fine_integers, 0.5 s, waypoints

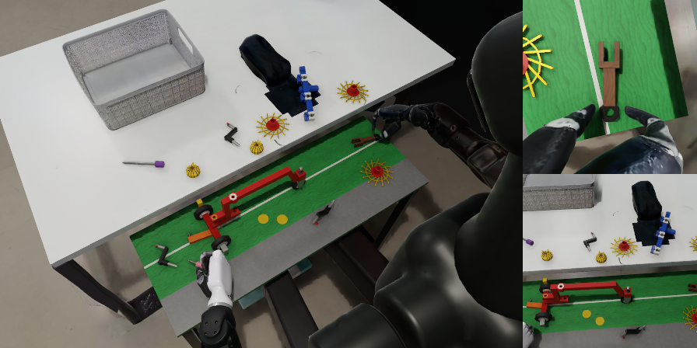R 515 -350 -98, 6 31 -95, 99 -16 1, 32, tips 1 86 168, -1 136 184, -14 93 121, -32 100 124, -51 106 119. L 371 315 -93, 74 44 -50, 50 -86 -1, 13, tips -3 104 162, -4 143 167, 12 111 112, 28 109 113, 48 110 110. Camera -14 345 882, 48 -26 -84, -47 -88 0
51549,-35036,-9767,-22169,-18953,-3769,3154,99,8648,16816,-103,13578,18362,-1373,9287,12097,-3225,9998,12404,-5122,10611,11901,37131,31537,-9350,-24306,-6471,-13901,1313,-349,10362,16150,-419,14317,16668,1209,11069,11187,2774,10890,11326,4824,10998,11042

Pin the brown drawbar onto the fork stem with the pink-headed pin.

51543,-35048,-9765,-22171,-18960,-3754,3728,94,8716,16791,-104,13492,18346,-1373,9287,12097,-3226,9998,12406,-5122,10611,11901,37282,21527,-3198,-25339,-4408,-14789,0,-349,10353,16153,-419,14320,16669,1207,11070,11182,2775,10890,11331,4822,10999,11037
